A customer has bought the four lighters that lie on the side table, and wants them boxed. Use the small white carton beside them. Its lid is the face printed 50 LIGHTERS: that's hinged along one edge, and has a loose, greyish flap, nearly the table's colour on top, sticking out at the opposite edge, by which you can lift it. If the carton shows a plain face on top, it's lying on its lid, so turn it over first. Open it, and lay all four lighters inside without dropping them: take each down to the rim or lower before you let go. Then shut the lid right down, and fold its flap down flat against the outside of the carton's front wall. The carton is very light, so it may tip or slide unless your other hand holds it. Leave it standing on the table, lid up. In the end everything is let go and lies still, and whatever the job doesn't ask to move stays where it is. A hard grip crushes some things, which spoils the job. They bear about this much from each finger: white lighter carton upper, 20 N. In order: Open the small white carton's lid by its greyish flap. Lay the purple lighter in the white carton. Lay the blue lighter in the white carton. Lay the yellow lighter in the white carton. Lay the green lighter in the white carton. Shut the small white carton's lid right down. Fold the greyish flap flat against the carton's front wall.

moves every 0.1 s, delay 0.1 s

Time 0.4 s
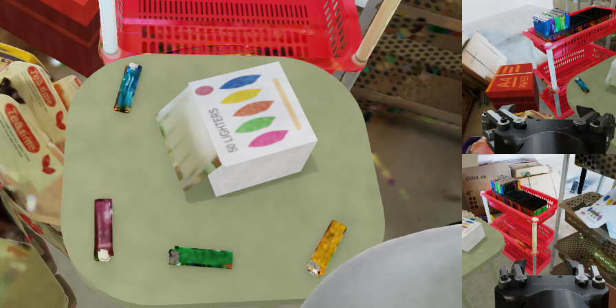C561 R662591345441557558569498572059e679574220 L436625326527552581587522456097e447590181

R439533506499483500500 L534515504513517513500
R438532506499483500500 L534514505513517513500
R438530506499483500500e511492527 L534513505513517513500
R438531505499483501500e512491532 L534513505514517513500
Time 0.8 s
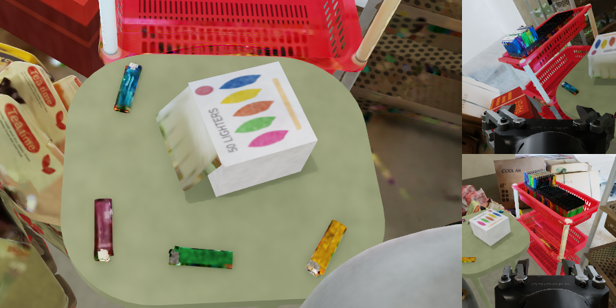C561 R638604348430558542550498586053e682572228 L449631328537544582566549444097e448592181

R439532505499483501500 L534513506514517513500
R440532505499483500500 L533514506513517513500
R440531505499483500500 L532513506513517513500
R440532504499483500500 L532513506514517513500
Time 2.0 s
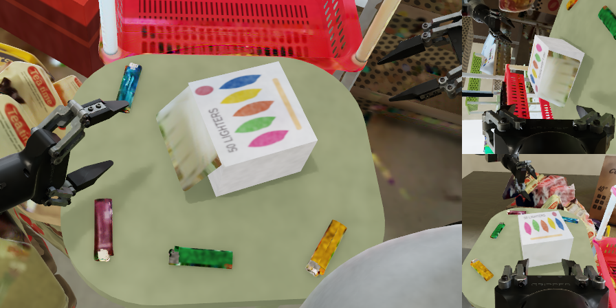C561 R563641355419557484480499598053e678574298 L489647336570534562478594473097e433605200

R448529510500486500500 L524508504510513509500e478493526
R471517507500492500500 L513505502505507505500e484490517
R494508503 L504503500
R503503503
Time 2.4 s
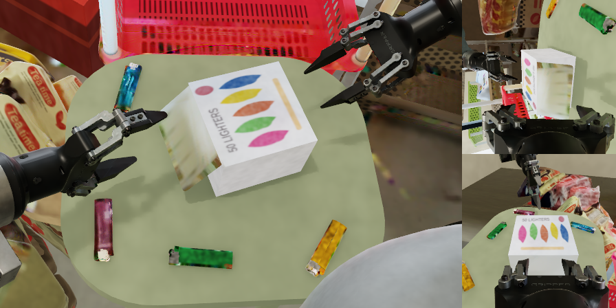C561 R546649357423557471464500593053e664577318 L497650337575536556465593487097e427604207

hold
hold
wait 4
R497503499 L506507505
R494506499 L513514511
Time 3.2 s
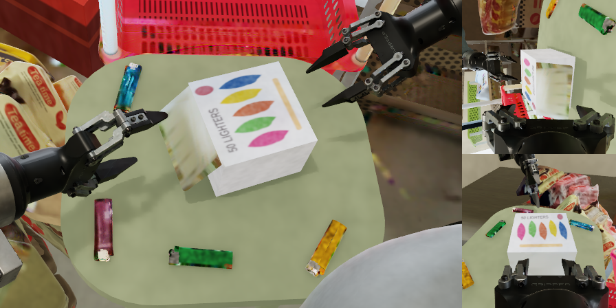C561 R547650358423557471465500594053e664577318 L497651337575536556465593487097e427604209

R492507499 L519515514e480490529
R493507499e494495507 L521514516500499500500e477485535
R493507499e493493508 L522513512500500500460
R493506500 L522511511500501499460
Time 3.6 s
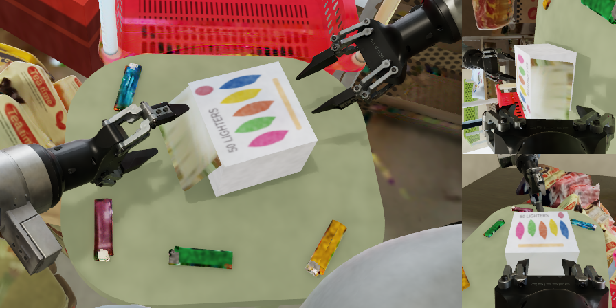C561 R544653357423557471465500594053e662577320 L504656344574536557465593487091e420602219

R493506500 L508500506500501500460e492494516
R493506500500499500500 L496491500500500500460e488476509
R494504497e493496507 L493488496500500500460
R495501496e495493505 L495488494500501500461
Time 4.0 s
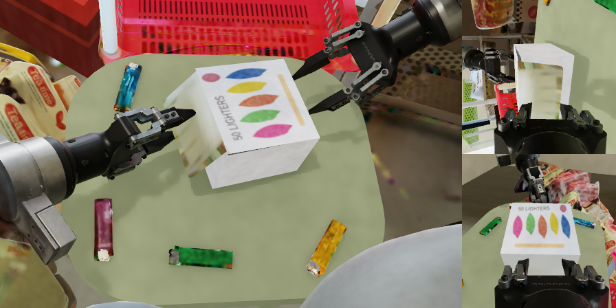C561 R542656358423558472465500594053e661577322 L505656346573536557465593487041e417599224

R496500495 L497488494500501500472
R495500495 L498488494500501499478e495481500
R496500495 L499490495500501499481e494481502
R496500496 L500492495500501500484
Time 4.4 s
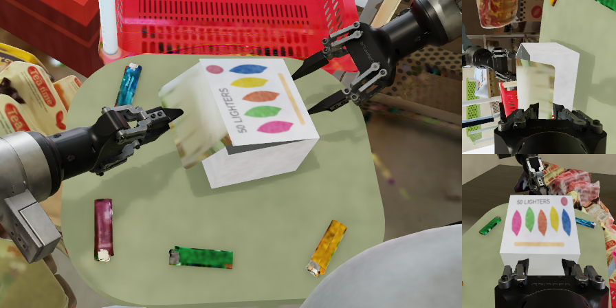C561 R542656358424558471465500594053e660575323 L503652345574536557465593487022e416593223

R497499496 L501492496500501500486
R497499496 L503492497500501500488
R498499496e497493503 L505479498500501500488e498490498
R498499496e497492503 L507465499500501499489e499490495
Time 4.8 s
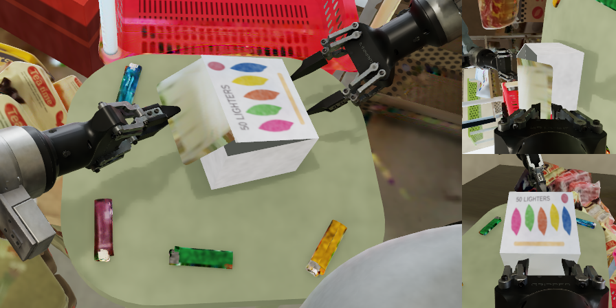C561 R542656358423557471465500594053e659575323 L502648345574536557465593487017e415590223

R499500497 L514457501498501507490
L518456503495501514492
L523458504496502517493
L522466504496502519494
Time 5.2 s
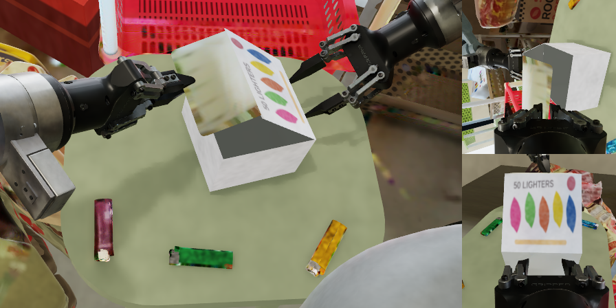C561 R541656357424557470464500593053e659574324 L507633346568549555454586480012e414585225

L514481501498502512495
L506492499501502504490
R500499502
R500499502
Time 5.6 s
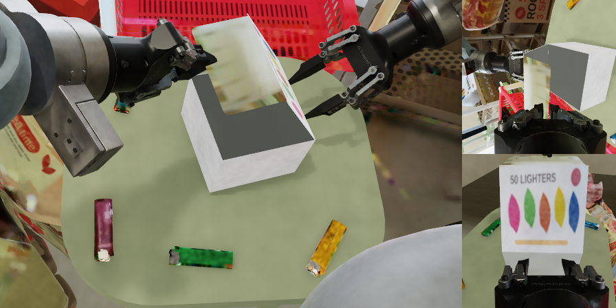C561 R541656356424557470463500593053e659573324 L511626347561559552442579478010e410578236

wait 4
L503498500500500500514
R499500501 L504495501
R499500500 L509487503500501500500
R499501499 L512481507501501500494
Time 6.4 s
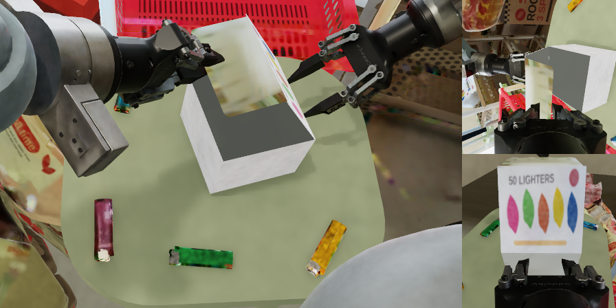C561 R541656357424557470464500593053e659573324 L513625347562560551442578478021e410576238

R498501499 L519477509501501500492
R498501499 L523476510501501500494
L525479511502502500500
R499501499 L526482511
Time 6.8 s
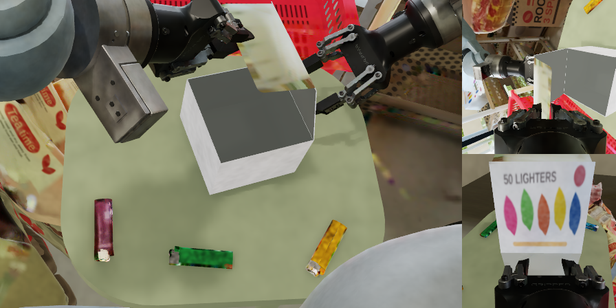C561 R540656356423557470464500593053e658573324 L521617350563560550442579478015e409567249

L519491509501501501500
L513499507
L510502507500500500491
L510502506500500499491
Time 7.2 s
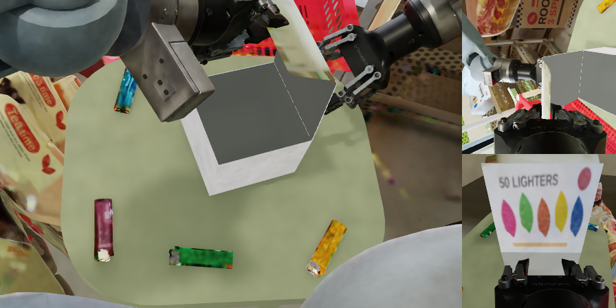C561 R540656356424557470464500593053e658573324 L529614352563560549441578480013e410557260

L507498506501500500495
L505496505
L502497504
Re499495501 L500498503
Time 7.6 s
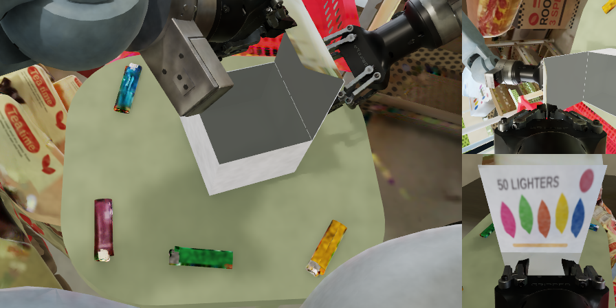C561 R540656356424557470464500593053e658573324 L532614353563560549441578480003e411554264

Re499495501 L499498503
L499498503
L499499503
L499499502
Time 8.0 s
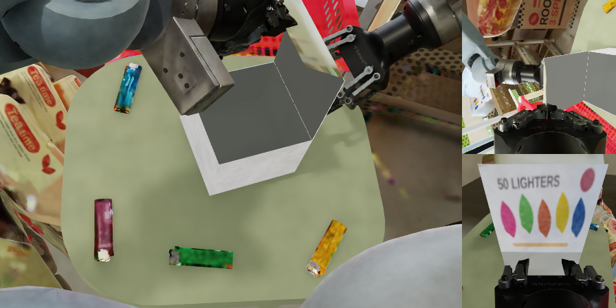C561 R540656356424557470464500593053e658572325 L532614354563560549441578480003e411554264

hold
hold
hold
hold
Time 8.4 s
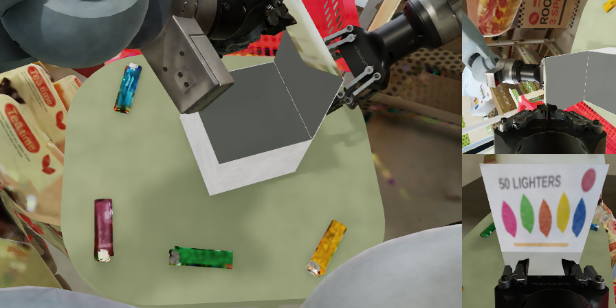C561 R540656356424557470464500593053e658572325 L532614354563560549441579480003e412552266

L504498502497499506500
L508497503495498513500
L513495505494499521500
L515495506492499525500
L517495508492500527500
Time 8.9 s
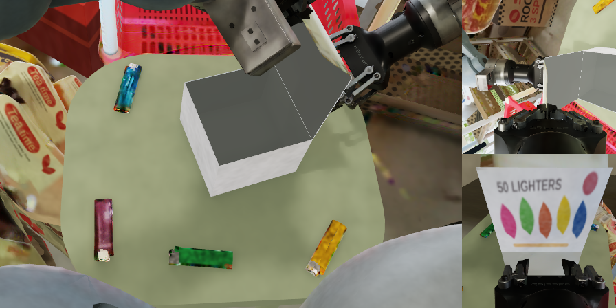C561 R540656356424557470464500593053e658572325 L536613355547576545427562472003e423536280

L517496509492500527500
L517498509491500527500
L518499509491499526500
L515501509492500522500
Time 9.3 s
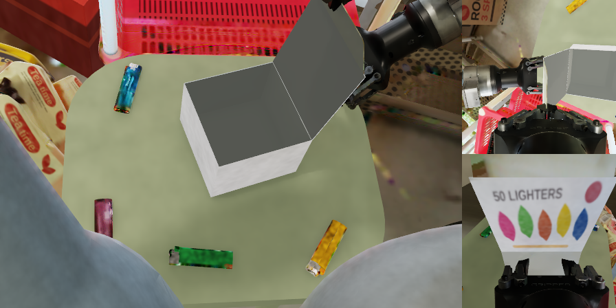C561 R540656356424557470464500593053e658572325 L543611358513594533410525466003e452514299

L513501508494500518500e558494525
L507501504497499509534e529501515
R501499500 L504501500498500501534
R512491504 L500485496499500500524
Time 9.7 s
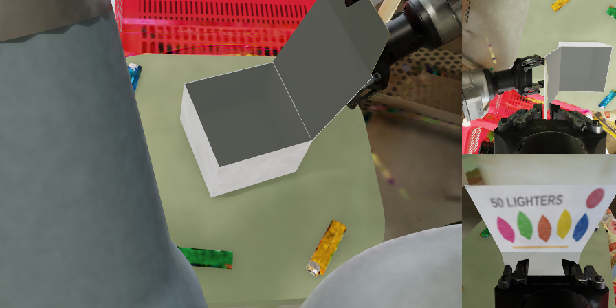C561 R540656356424557470464500593053e658572324 L547612360494596526407504464021e472509308

R523483508 L502471492500500500507
R533482494506494495500 L492461488500501499517
R537484475511488490500 L478459484498502499517
R534486457513483487500 L464487479497504499511e466492469
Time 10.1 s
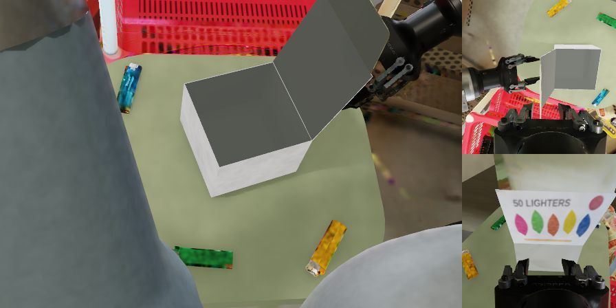C561 R551651355429563469458497591053e663567320 L544600356494597524407503465045e468507302

R532490448514481485500 L457515475496506499500e461499471
R524494446515480485500 L453538471494505501500
R519498448515479485500 L460546472495505501500
R507510451514479484500 L463551470494505501500
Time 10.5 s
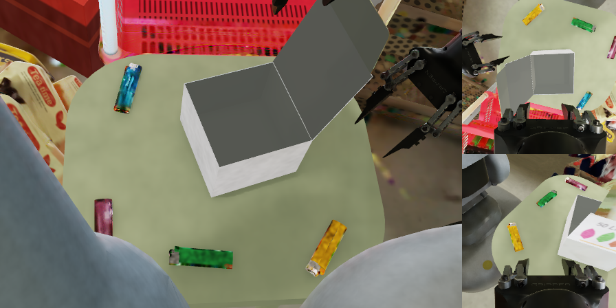C561 R564648336454583469434491574053e668558312 L528606347497598520404503471051e453508293

R496519455515480484500 L464551470494505500500
R483529458515479485500e461491541 L464551471494505500500
R475536462514479485500e440496557 L464551469494505500500e470525492
R475533468511483487500 L465551469494504500500
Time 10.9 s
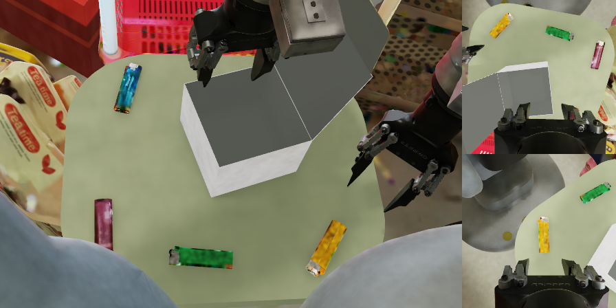C561 R561658321482597482414494550053e658552321 L513625338498599515403501478051e439517290

R479527474509486490500 L465551468493504500500
R489515487504492495500 L465550468493505499500
R498505494 L465550469493504499500
L466549468493504499500
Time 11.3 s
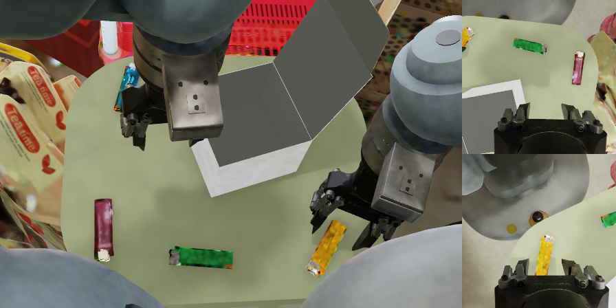C561 R554666312496599490406500535053e637552336 L498645328499600509401500484051e427529285

L467549469494504499500e472540480
L471544471494503499500
L476539473494503499500
Re497495500 L487521484496501499500
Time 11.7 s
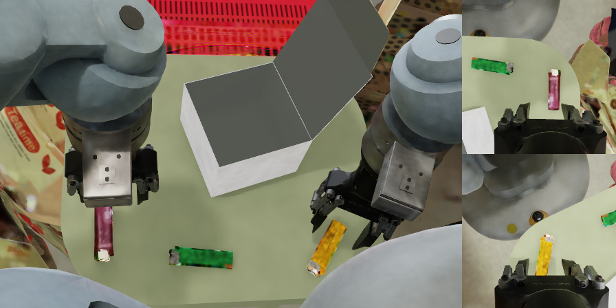C561 R554667312496599490406500535053e637552336 L485664318499600503400500491051e418543277

Re497495500 L497507492
hold
hold
L501500498
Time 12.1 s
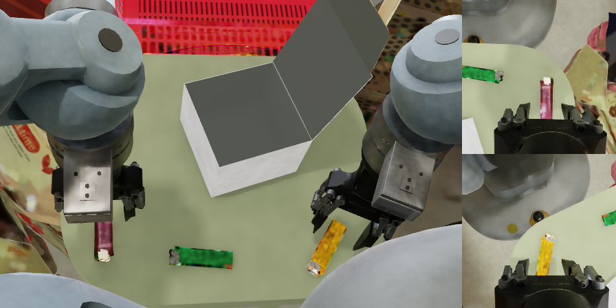C561 R555667312496599490406500535053e637551336 L482667315500600500400500490051e416546275

L501500498
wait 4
L499509500
L499518500500499500500
L497518499
L498514499
L499508500500500501462
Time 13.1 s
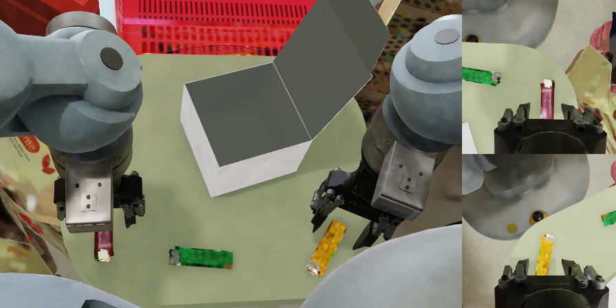C561 R554667313496599490406500535053e637551336 L483673315501600500401501490051e416548278

L499504500500500501462
L499501501501500500473
L499501501500500500490
L499501501500500500493
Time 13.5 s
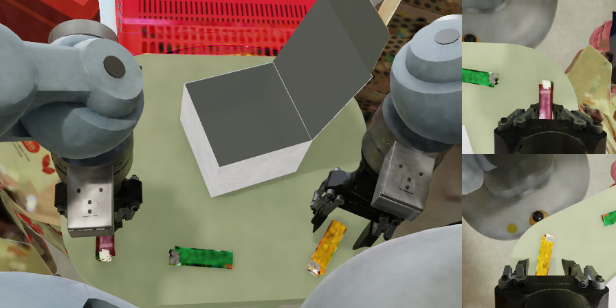C561 R554667313496599490406500535053e637551336 L482674315500600500401500490021e417548279

L499501501500500500493
L499496501500500500493
L499491501
L503480505
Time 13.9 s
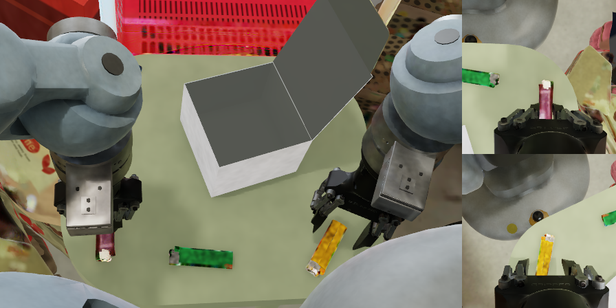C561 R554667313496599490406500535053e637551336 L482673315501600499401501490021e417547279

L508472507
L522467520
L535466530
L539466538503501501490
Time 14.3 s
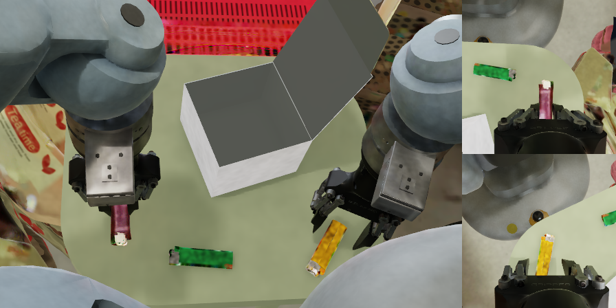C561 R554667313496599490406500535053e637551336 L489662318501600498401501489021e420541282

L539467538e533477537
L540468537e534481535
L542470538
L544480539
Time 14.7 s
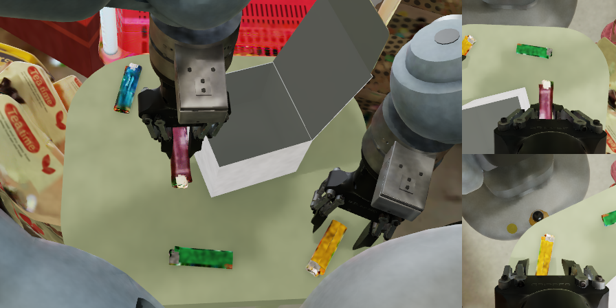C561 R554667313496599490406500535053e637551336 L506649332501600499401501490021e434531298

L546489540
L539499533
L531504528
L516504515
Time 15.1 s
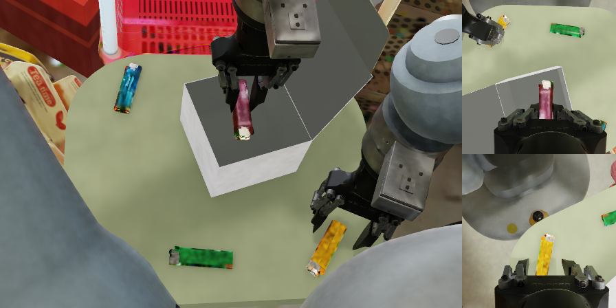C561 R554667313496599490406500535053e637551336 L523646346500600500400500490021e450527311

L505501507
L500500502
hold
hold
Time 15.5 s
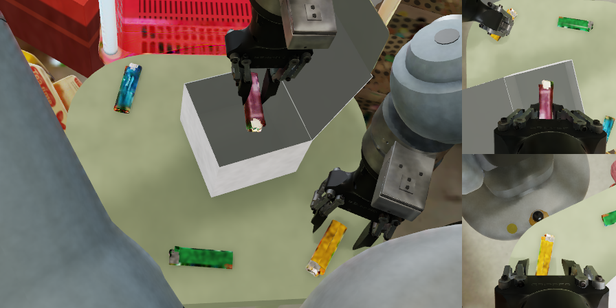C561 R554667313496599490406500535053e637551336 L525646348500600500401501490021e453529314

L501516501
L501532501
L498546498
L498550498
L498544497
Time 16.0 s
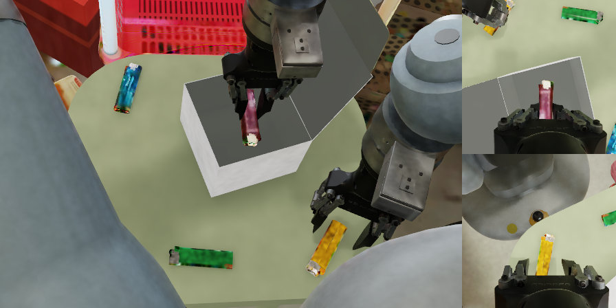C561 R554667313496599490406500535053e637551336 L526660349501600501401501490021e455534319

L499536498
L500519500499499501519
L499506499499499501519
L499497502500500500514e497502499
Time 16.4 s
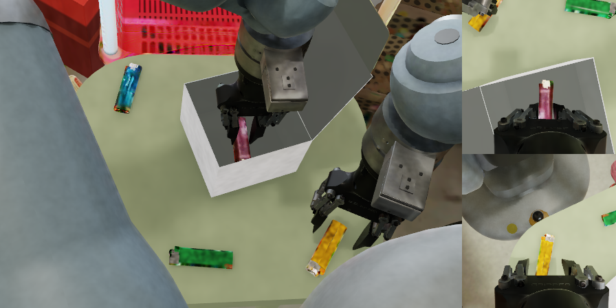C561 R554667313496599490406500535053e637551336 L525671348500600500401500489029e457541323

L499495501
L500479500
L500463500
L496446505503501500515
